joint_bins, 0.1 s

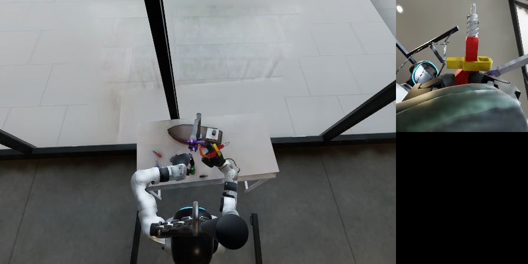R joints -32 -5 -19 26 50 40 57, 304 -86 259, -25 14 96, 88 45 16, 16, tips -28 74 130, -23 91 128, -57 44 58. L joints -87 40 -95 -9 -81 49 52, 288 5 110, -15 -57 -81, 99 -8 -13, 22, tips 23 62 121, 22 87 125, 50 34 46. Camera 26 -8 1100, 42 -2 -91, -2 -100 1

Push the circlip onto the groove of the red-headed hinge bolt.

123 125 130 135 124 119 135 0 128 128 128 128 128 128 128 128 128 135 109 130 138 114 132 155 79 128 128 128 128 128 128 128 128 128
